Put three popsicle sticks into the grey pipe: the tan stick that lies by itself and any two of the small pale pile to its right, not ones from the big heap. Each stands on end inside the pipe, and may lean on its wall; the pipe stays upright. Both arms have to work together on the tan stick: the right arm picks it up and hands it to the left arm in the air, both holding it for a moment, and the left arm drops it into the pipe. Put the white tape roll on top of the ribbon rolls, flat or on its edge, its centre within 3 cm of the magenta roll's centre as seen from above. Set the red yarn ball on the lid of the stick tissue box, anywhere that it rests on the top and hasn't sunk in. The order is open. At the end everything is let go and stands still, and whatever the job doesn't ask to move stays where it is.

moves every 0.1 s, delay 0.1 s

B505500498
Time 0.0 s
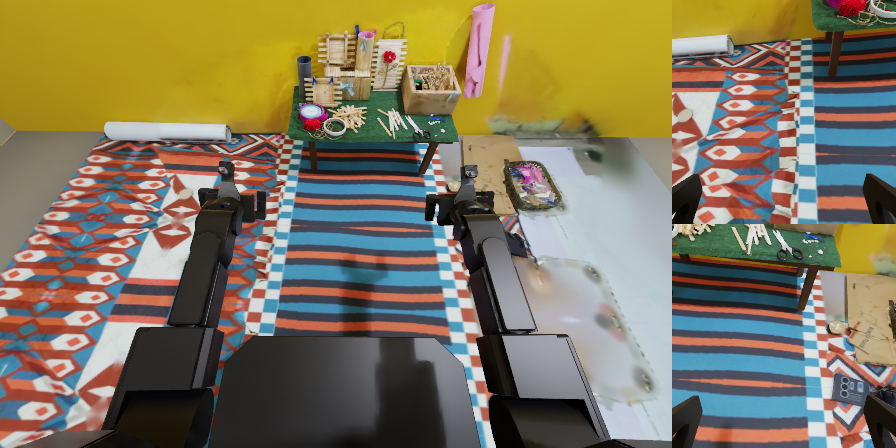C560 R568633347508554584599488498100e575609230 L435633348491554583599512503099e429609231

B510500499
B515500499
B518500499
B520500499
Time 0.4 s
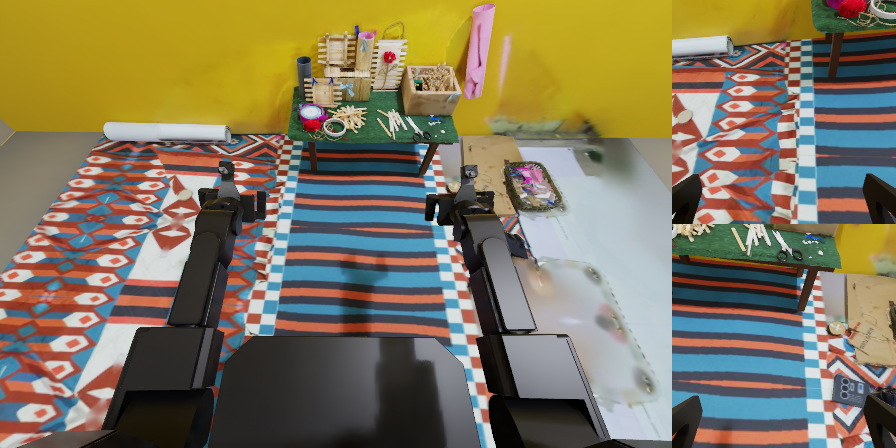C560 R568633348508554584599488498100e575609230 L435633349491554583599512503099e429609232

B520500499
B520500499
B520500499
B520500499
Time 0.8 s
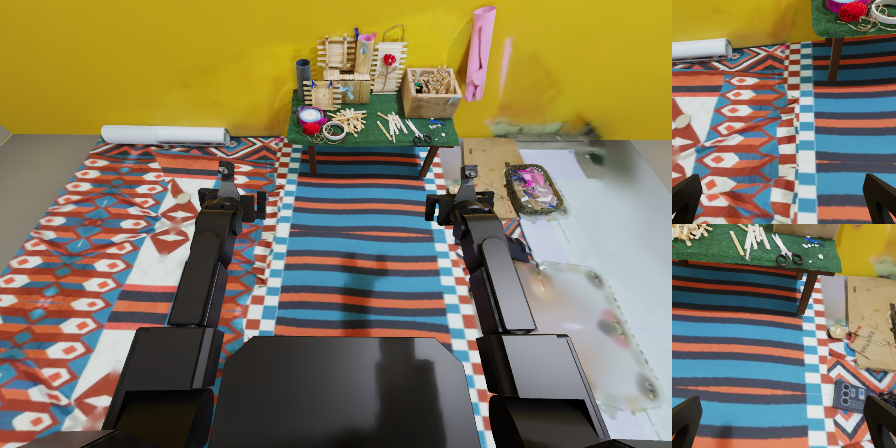C560 R571632353508554584599488498100e578608235 L438633354491554583599512503099e433608237

B520500499
B520499499
B520499500
B521499500
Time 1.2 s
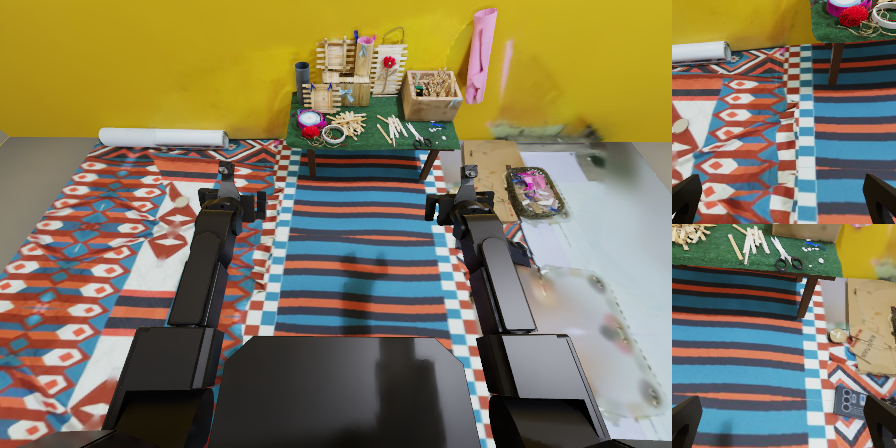C560 R578629349509554584599488497100e584605231 L445629352492554583599512502099e438605234

B521499499
B521499499
B520499499
B520499499
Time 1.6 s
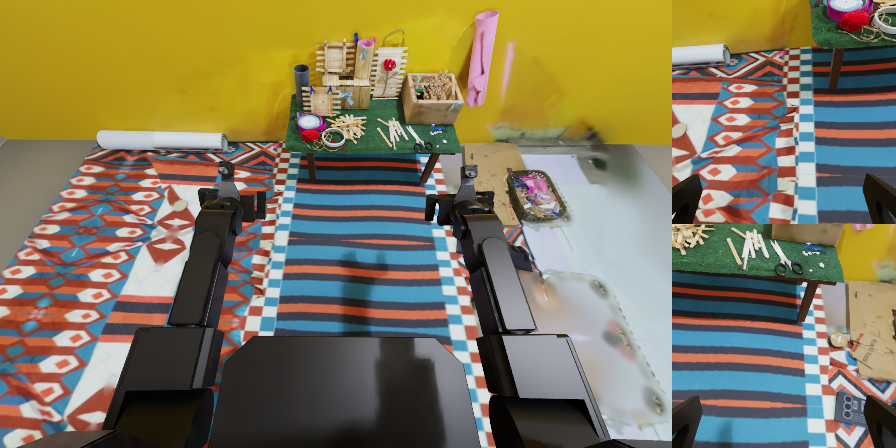C560 R578632348509554584599488497100e583608231 L445633351492554583599512502099e438608234

B520499499
B520499499
B520499499
B520499499
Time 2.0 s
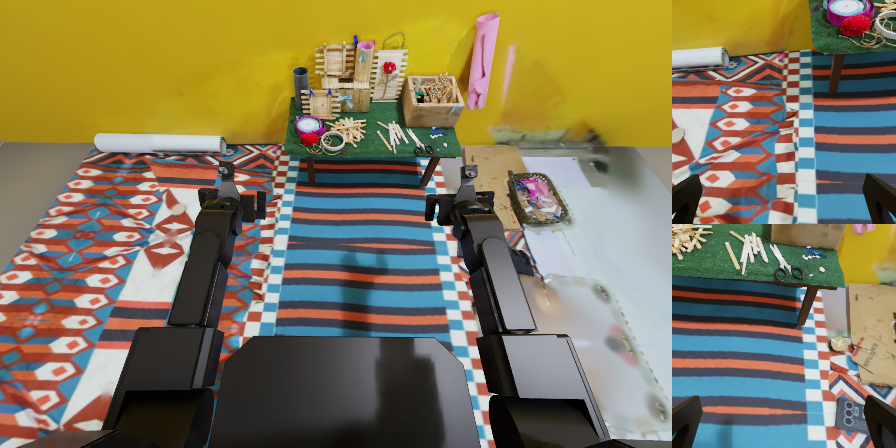C560 R574632349509554584599488497100e580608232 L441632352492554583599512502099e435608235

B520499499
B520499499
B520498499
B520498499
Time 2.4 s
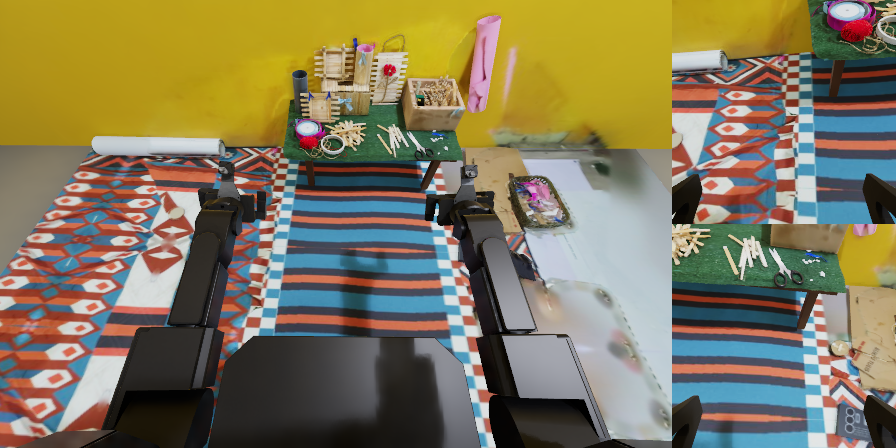C560 R572634346508554584599488498100e579610229 L439635348491554583599512502099e433610231

B520498499
B520499499
B521499500
B521499500
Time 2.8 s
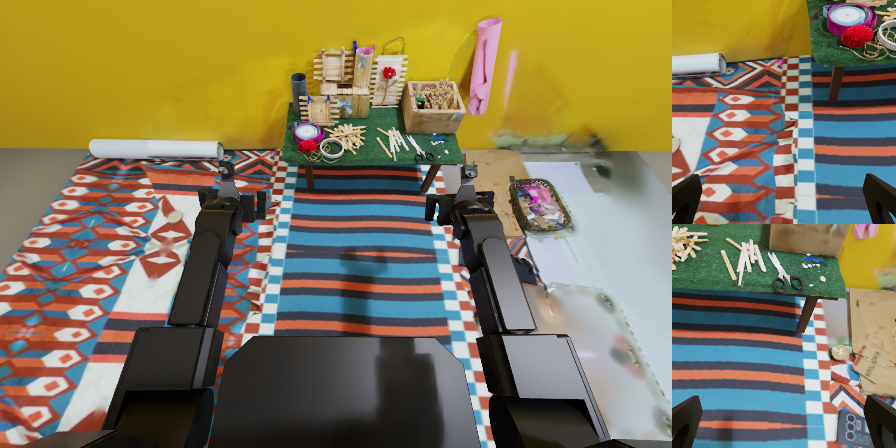C560 R574632348508554584599488498100e580608230 L440633350491554583599512503099e435608232

B521499499
B520499499
B520499499
B520498499
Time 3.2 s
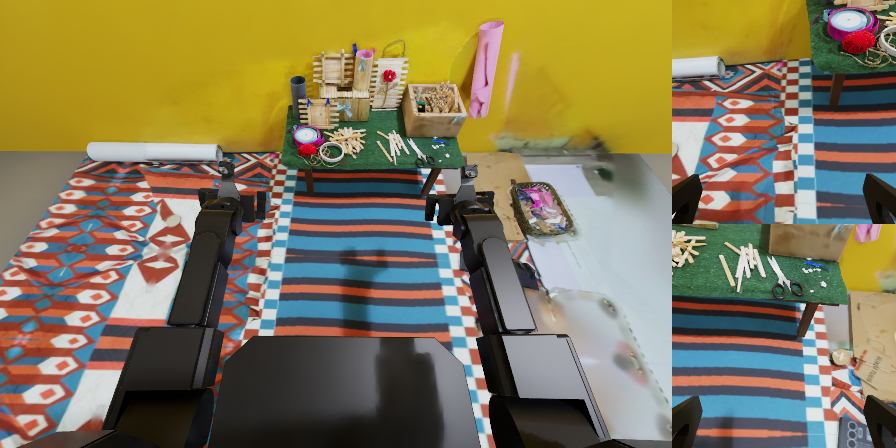C560 R571632349507554584599488499100e578608231 L438633349490554583599512504099e433608232

B520498499
B520498499
B520499499
B520499499
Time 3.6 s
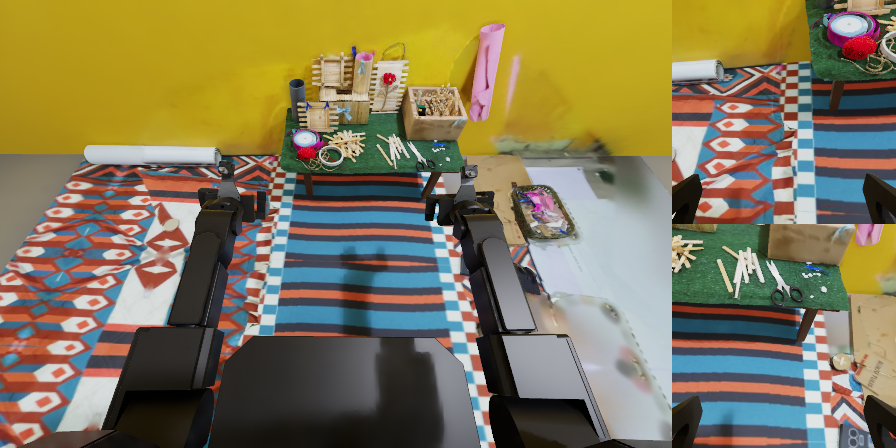C560 R573636349509554584599488498100e579612232 L439637352491554583599512502099e433613234

B520499499
B521499499
B521499499
B521499499
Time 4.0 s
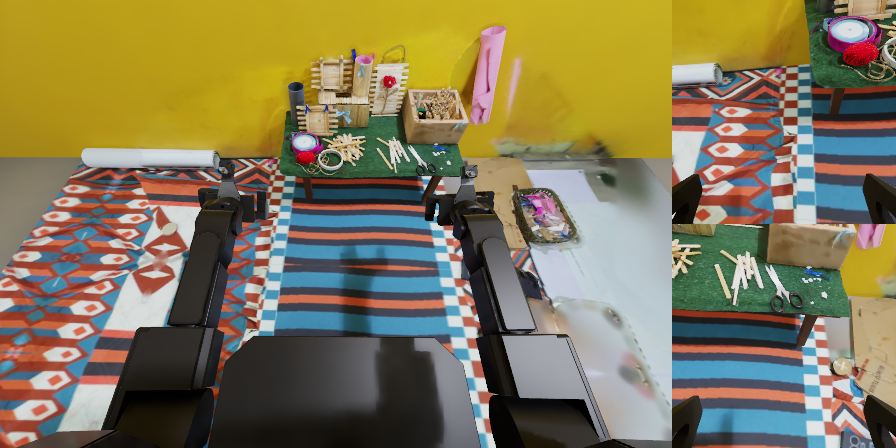C560 R571632348508554584599488498100e577608231 L438633350491554583599512502099e432608233

B520498500
B520498499
B520498499
B520499499
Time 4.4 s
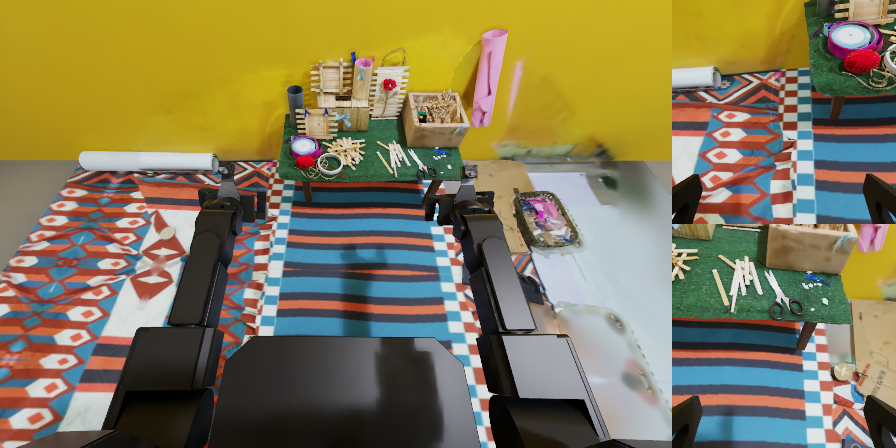C559 R575633348509554584599488498100e581609230 L442634350491554583599512502099e435609233

B520499499
B520499499
B520499499
B520499499
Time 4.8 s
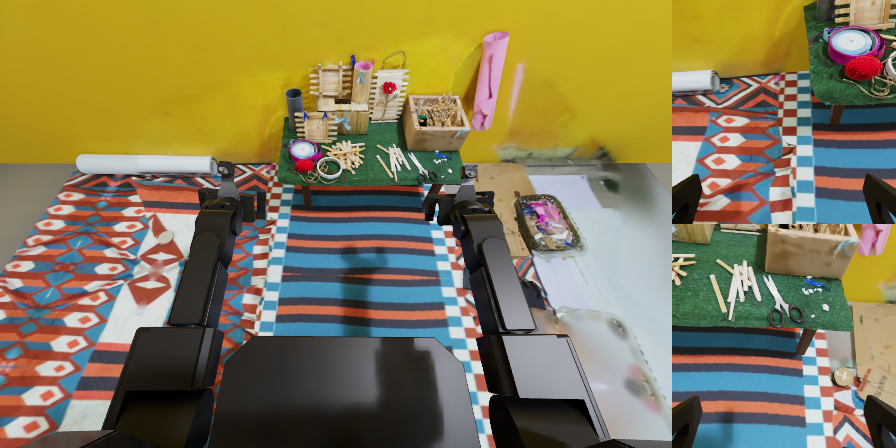C559 R574631346508554584599488498100e580608229 L441632348491554583599512502099e435608231

B520498499
B520498499
B521498499
B521499500
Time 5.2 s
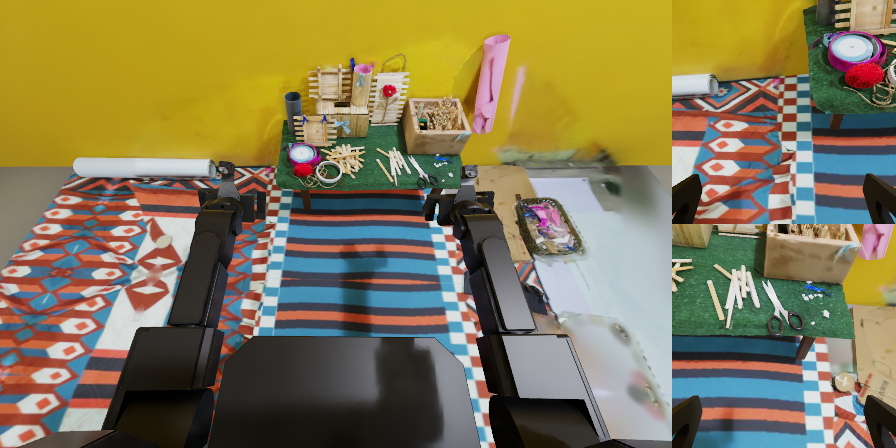C559 R572628350508554584599488498100e579605233 L439629351491554583599512503099e434605234

B521499500
B520499499
B520499499
B520499499
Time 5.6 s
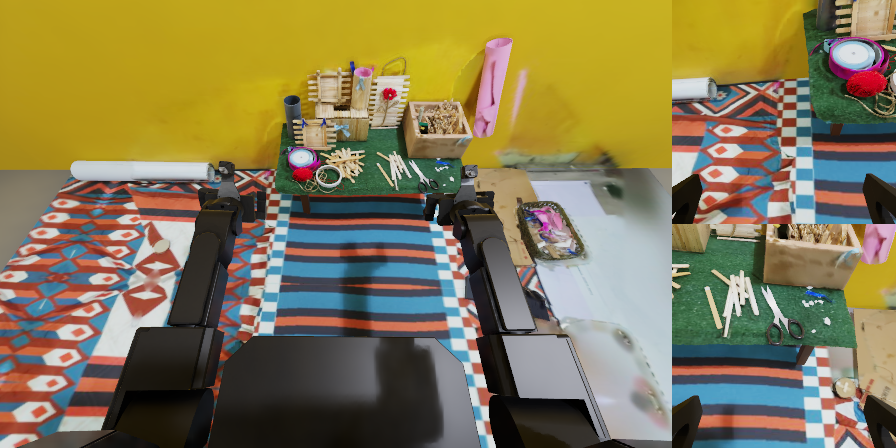C561 R572637349508554584599488498100e578613232 L439638351491554583599512503099e433613233

B520499499
B520498499
B520498499
B520498499
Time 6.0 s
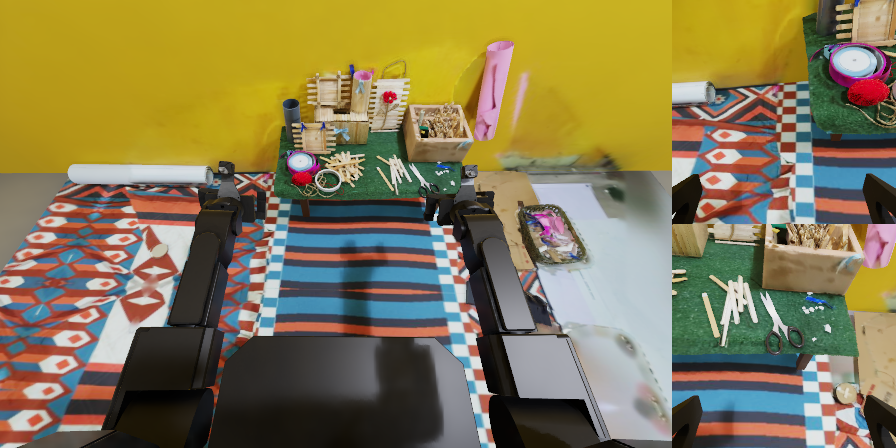C559 R572626349509554584599488498100e578602231 L439626351491554583599512502099e433602234

B520499499
B520499499
B520499499
B521499499
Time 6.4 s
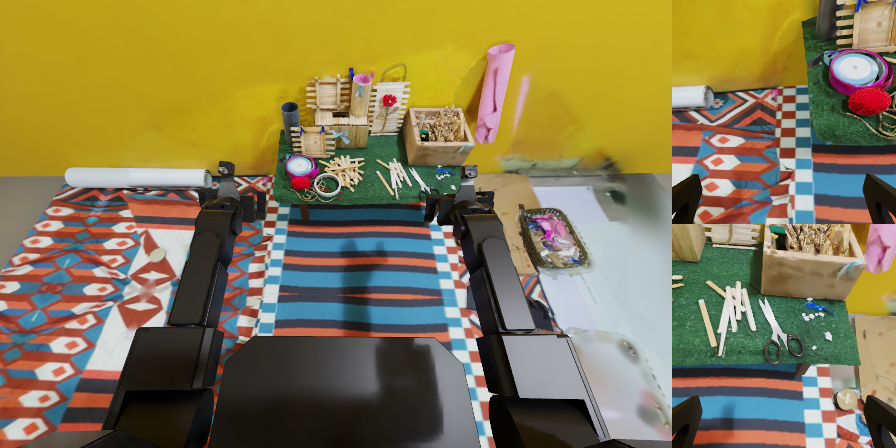C560 R573630351508554584599488498100e580607234 L440631353491554583599512502099e434607236

B521499499
B521498499
B520498500
B520498499
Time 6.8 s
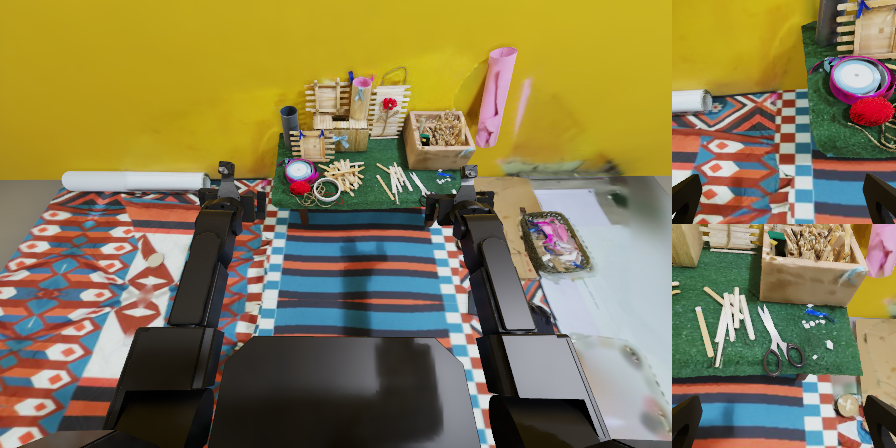C560 R569631348508554584599488498100e575607230 L436632349491554583599512503099e430607232

B520499499
B520499499
B520499499
B520499499
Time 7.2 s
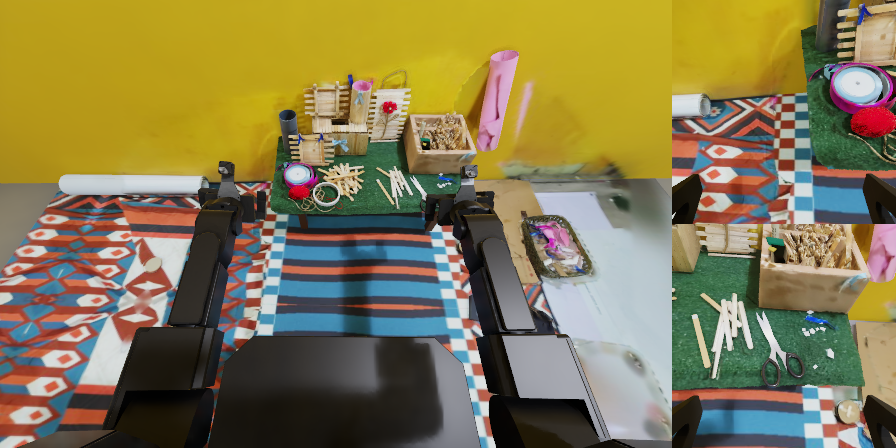C560 R572631349509554584599488498100e578608231 L439632351491554583599512502099e433608233

B520499499
B520499500
B520498499
B520498499
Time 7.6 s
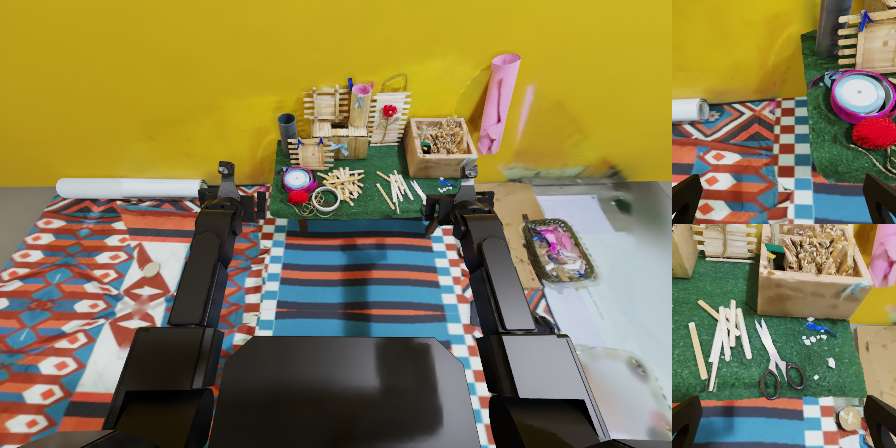C560 R572629343509554584599488497100e577606225 L439630346492554583599512502099e432606229

B521498499
B521499499
B521499499
B520499499
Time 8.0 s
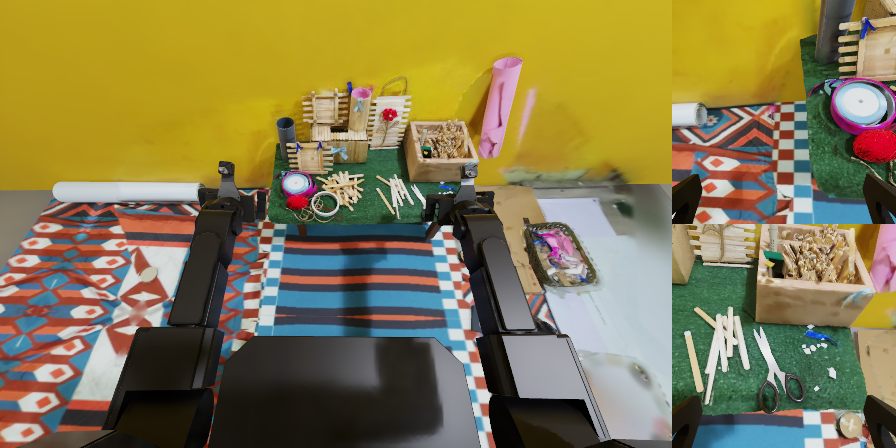C560 R573631348509554584599488498100e579608230 L440632350491554583599512502099e434608232

B520499499
B520499499
B520498499
B520498499
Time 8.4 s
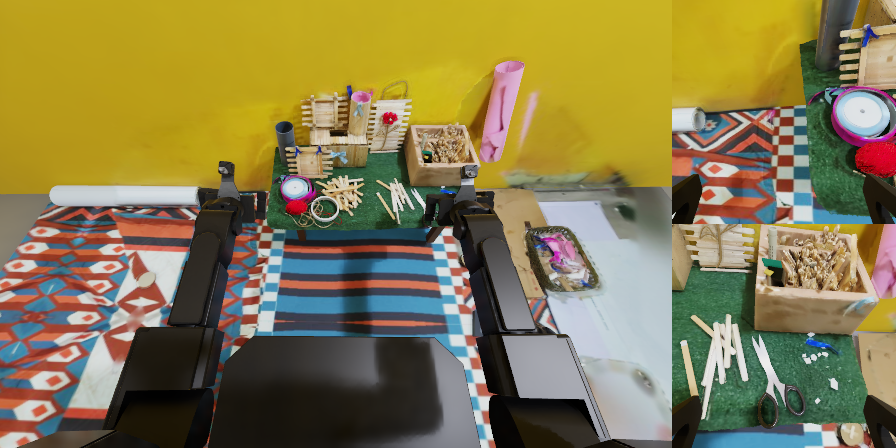C560 R572631345509554584599488497100e577608227 L439632348492554584599512501099e432608231

B520498499
B520499500
B520499499
B520499499
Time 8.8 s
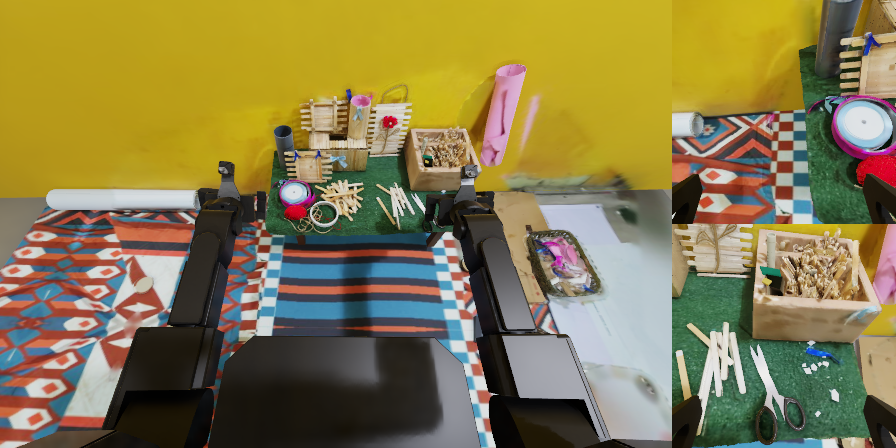C560 R574632345509554584599488498100e580609227 L441633347491554583599512502099e434609230

B520499499
B521499499
B521499499
B521498499
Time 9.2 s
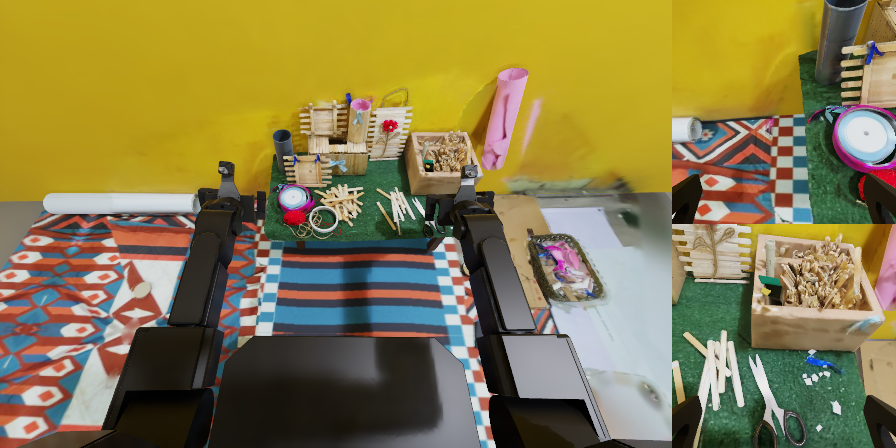C560 R573632350509554584599488497100e579608232 L440633352492554583599512502099e433608235

B520498499
B520498500
B520499500
B520499499
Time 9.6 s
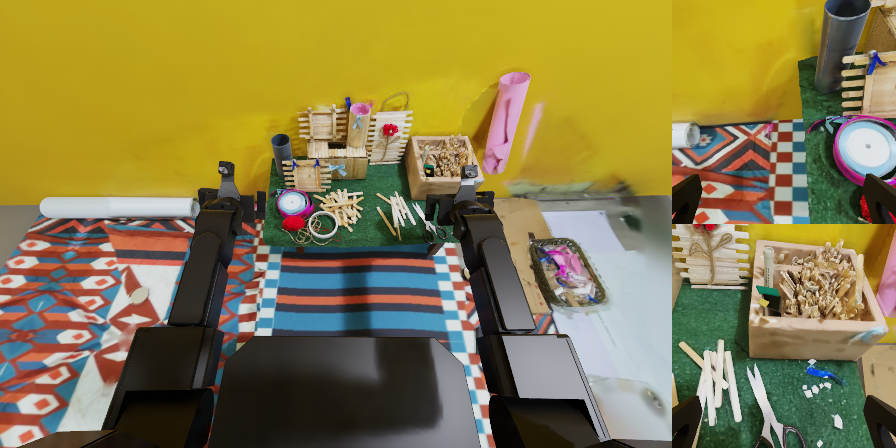C560 R575631349509554584599488497100e580608231 L442632351492554583599512502099e435608234

B520499499
B520499499
B520498499
B520498499
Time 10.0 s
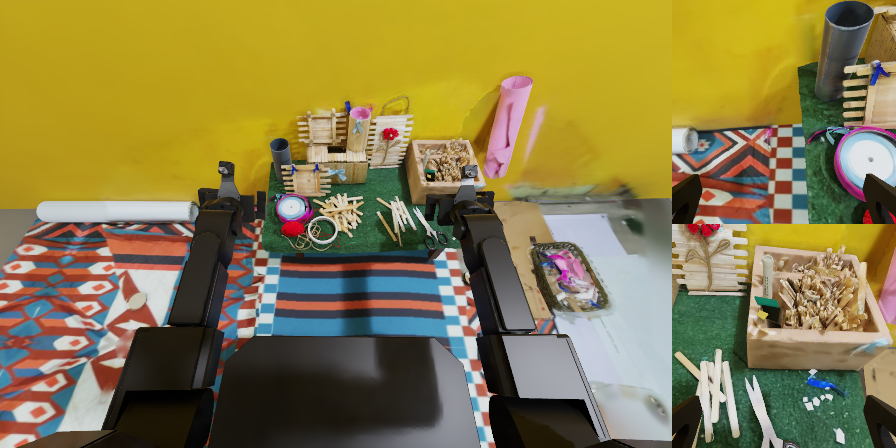C560 R570630351508554584599488498100e576607234 L437631353491554583599512502099e431607236

B521498499
B521499499
B521499499
B520499499
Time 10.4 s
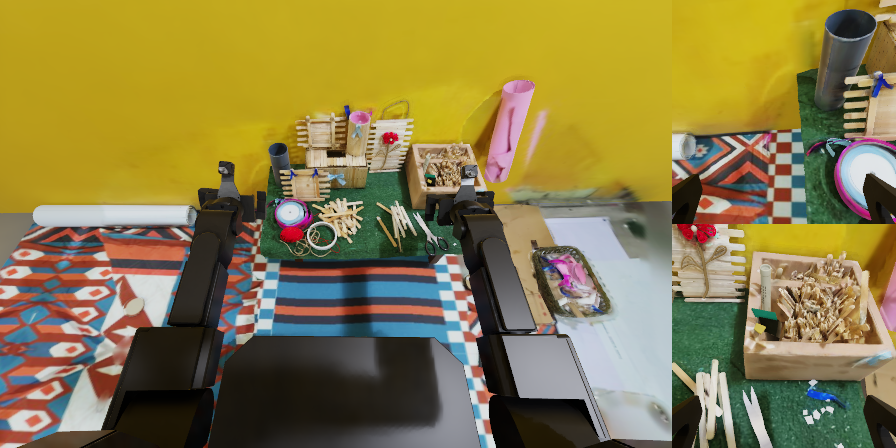C560 R573631347509554584599488498100e580607230 L440632349491554583599512502099e434608232

B520499499
B520499499
B515499500
B510499500
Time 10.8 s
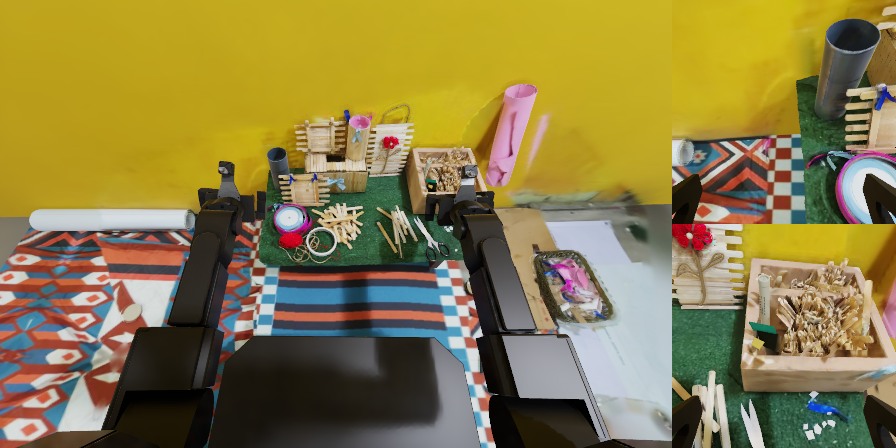C561 R573632347508554584599488499100e580608230 L440633348491554583599512503099e435608230

B506499500
hold
hold
hold
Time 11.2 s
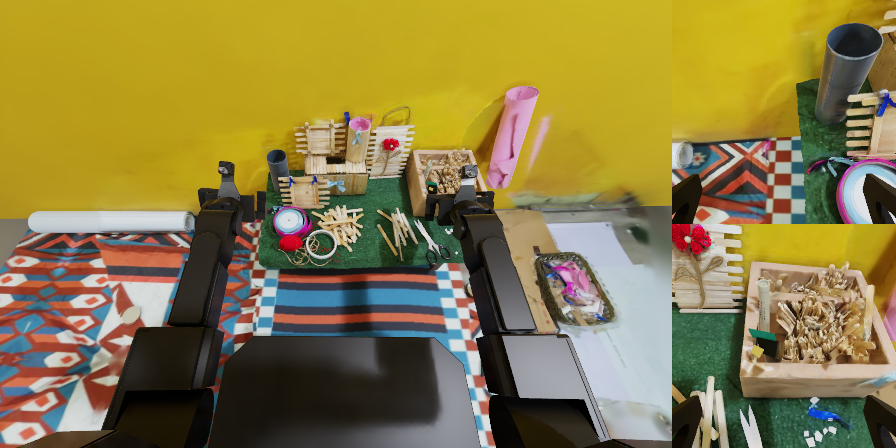C561 R573632347508554584599488499100e580608229 L440633348491554583599512503099e435608230

hold
L508502498498501500500
L516505496496503500500
L528508494494505500486
L541511492491508499486
L544508493492508498492
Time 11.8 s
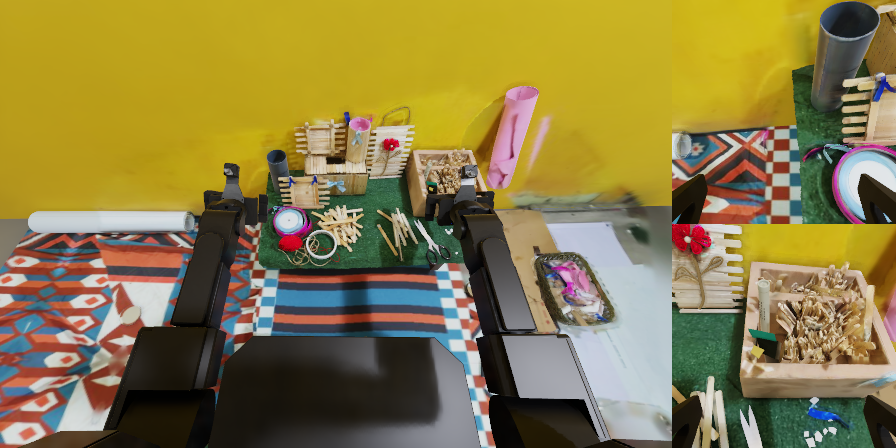C560 R571634345509554584599488497100e577611228 L442639346493561579599513498088e433611231

L541506494494507499489
L541507493493508500489
L545508492492509499494
L531503497496506499500
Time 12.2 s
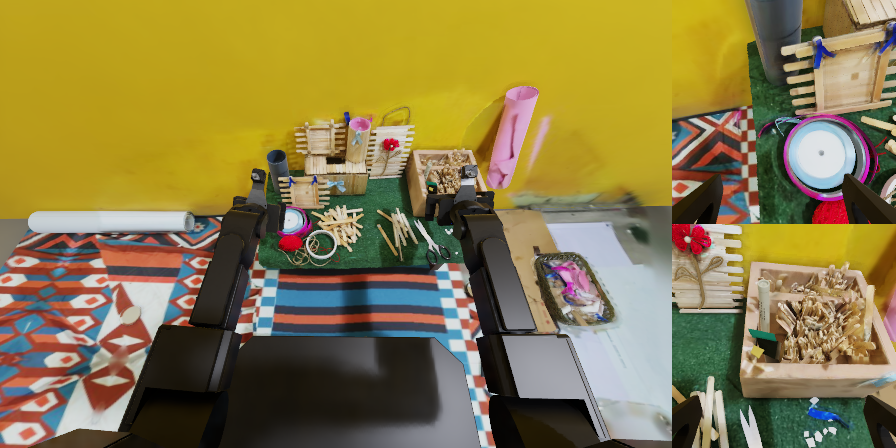C560 R571634345509554584599488497100e577611228 L456643341501571571599511488073e437612232

L530503498496505500489
L535506495493507500489
L546507494492509499494
L533506496495506499500
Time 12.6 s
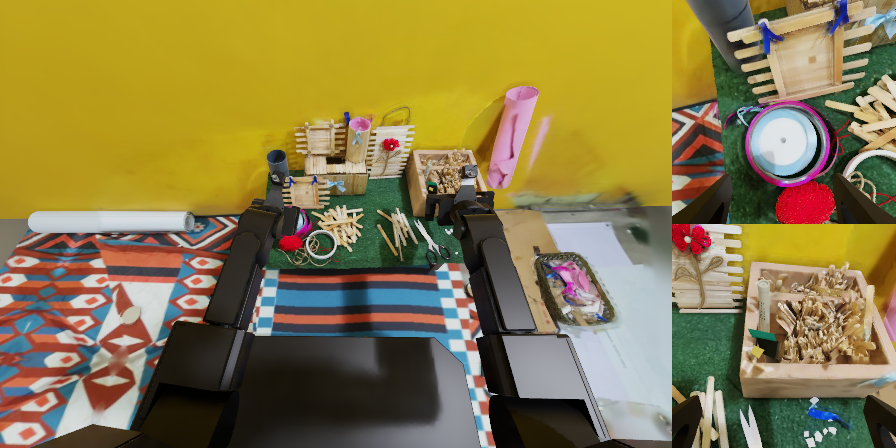C560 R571634345509554584599488497100e577611228 L466645339506577564598509481062e440612233

L530507496495505500488
L534510493492506500488
L545511492491508499494e511499515
L533505496495506499500e504498513
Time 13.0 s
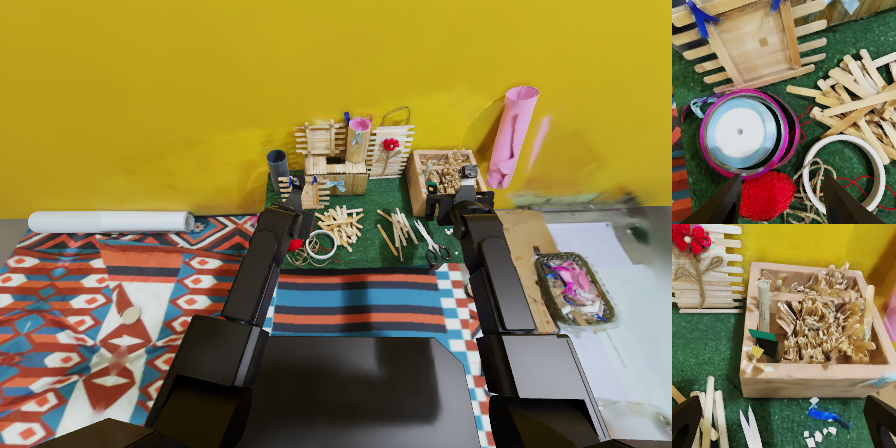C560 R571634345509554584599488497100e577611228 L475648337509582557597507475049e444612235

L527509495495506500490
L531515492492507500490
L538517490491507499494
L531509494495505499500
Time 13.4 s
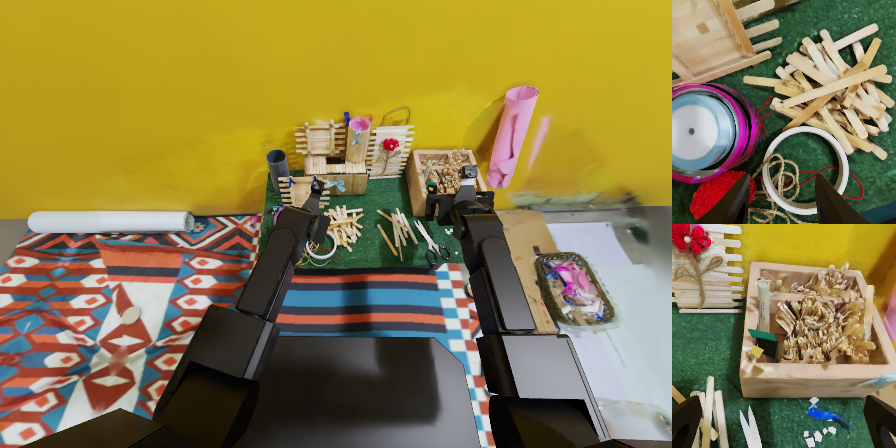C560 R571634345509554584599488497100e577611228 L487653333513587547594504467039e447612239

L521511494497504499500e500498509
L515515494497504500500e495498509
L510517494497505502500
L507515495497503502500
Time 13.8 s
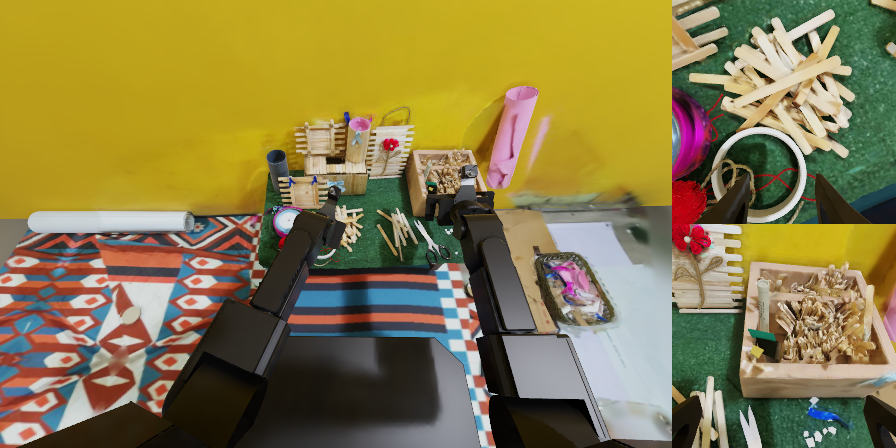C560 R571634345509554584599488497100e577611228 L495657331517589542593500463039e449612242

L507511496498502501500
L507509497499502501495
L506508498500502501495e494498507
L506508498e493498507
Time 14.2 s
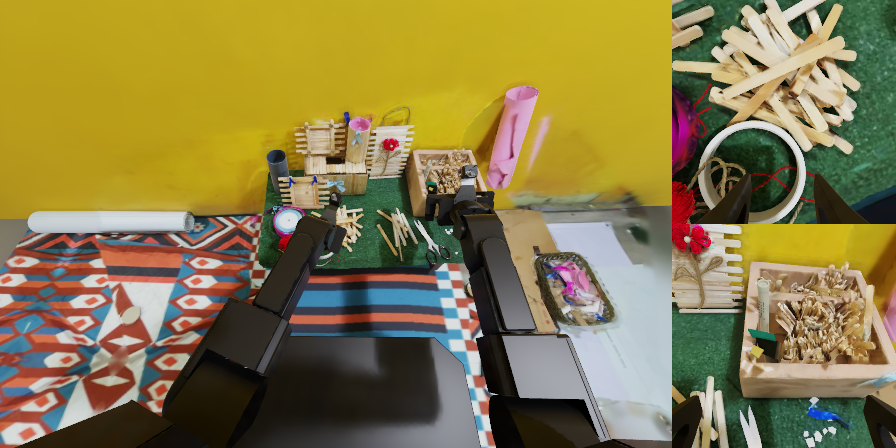C560 R571634345509554584599488497100e577611228 L496662329517590540593500462036e449611242

L502508498500503501500
L498509498
L500508498
L501505498
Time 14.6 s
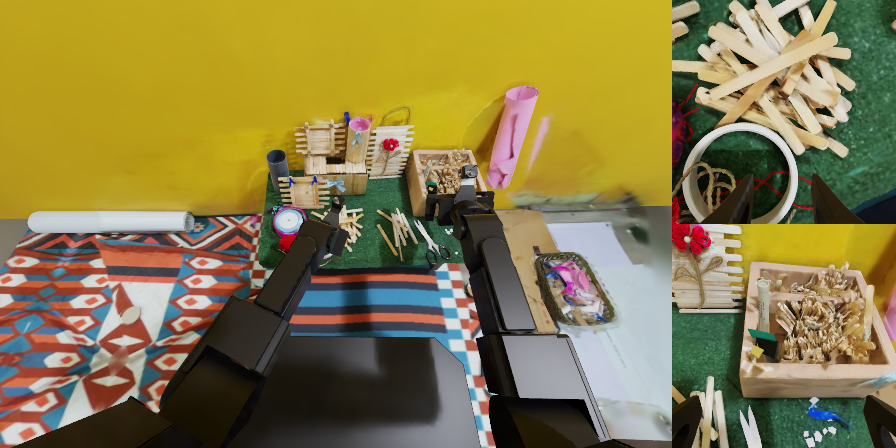C560 R571634345509554584599488497100e577611228 L497664329517590540592499461035e448611243

L501503498
L502501499
L502501499
L502501499
L502501499
L502501499
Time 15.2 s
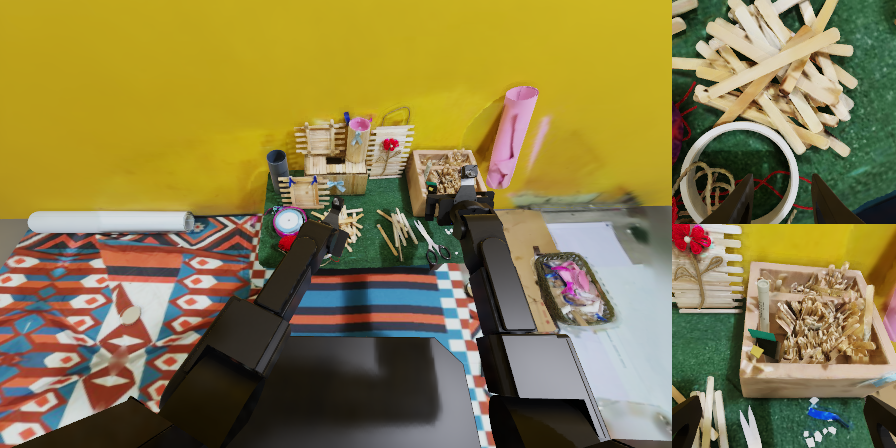C560 R571634345509554584599488497100e577611228 L497665329517590540592499461035e448611243

hold
hold
hold
hold
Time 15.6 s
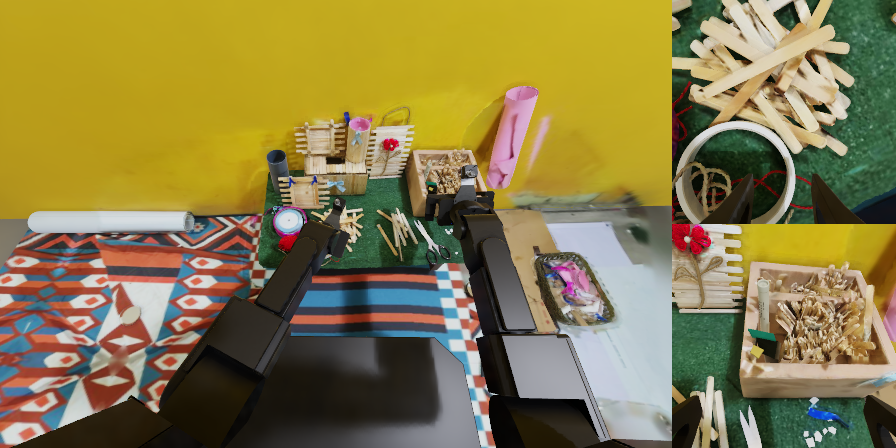C560 R571634345509554584599488497100e577611228 L497665328517590539592500460035e448611243

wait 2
L501505499
L501510498
L502516495
L503519494
L504518494
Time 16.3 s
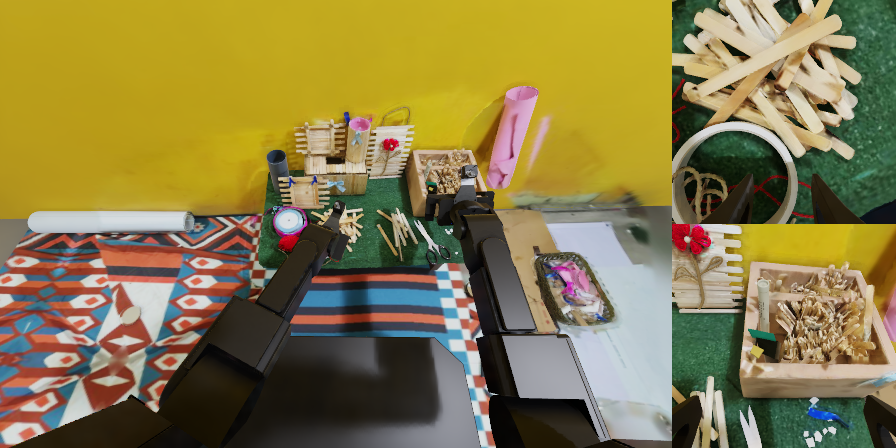C560 R571634345509554584599488497100e577611228 L497669328517590540592500460035e448611244

L504516494
L505508497499500500465e500499505
L506502498499500500465e500499505
L505497501501501501480
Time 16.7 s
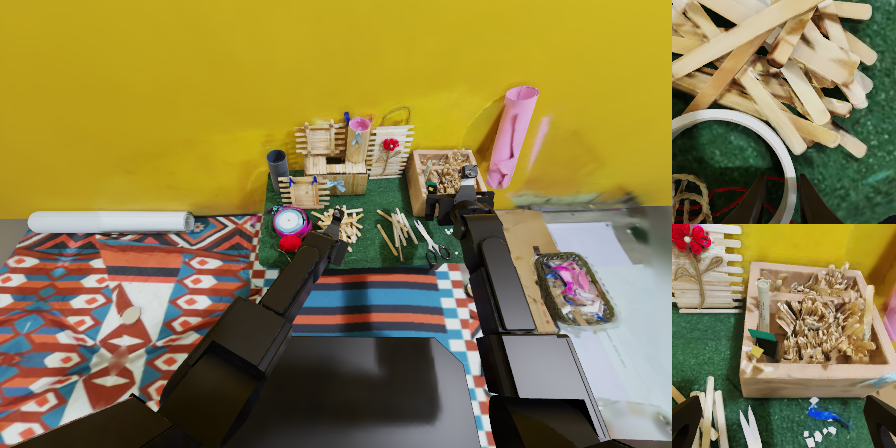C560 R571634345509554584599488497100e577611228 L497675326517591539592500461020e448611244

L500498501501500500494
L501499500500500500494
L500499500500500500494
L501491501
L500483501
